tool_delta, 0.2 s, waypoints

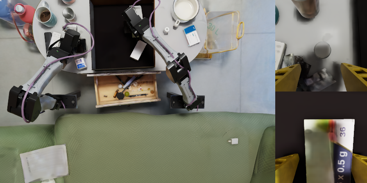R 67 1074 283, -1 95 32, 99 -2 11, 83. L -259 1038 185, -2 89 46, 100 2 0, 65. Camera 1101, 7 99 -8, 100 -7 0

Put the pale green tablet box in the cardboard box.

R501495498502500500501 L511502514498504500499
